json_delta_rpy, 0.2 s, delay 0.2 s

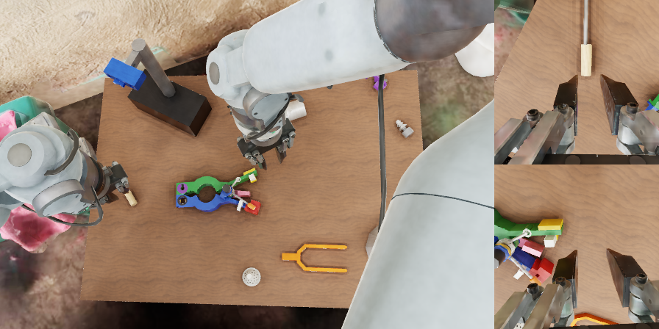R 366 -149 159, -14 -4 -99, 45 -89 -2, 27. L 308 123 164, 7 5 -100, 57 -82 0, 20. Camera 147 -199 967, 26 11 -96, 3 -99 -11

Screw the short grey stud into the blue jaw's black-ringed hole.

{"right": {"position": {"x": 10.5, "y": -30.3, "z": 1.0}, "rotation": {"roll": 0.7, "pitch": -1.8, "yaw": 1.3}}, "left": {"position": {"x": -0.1, "y": 0.4, "z": -0.2}, "rotation": {"roll": 0.0, "pitch": 0.1, "yaw": 0.1}}}
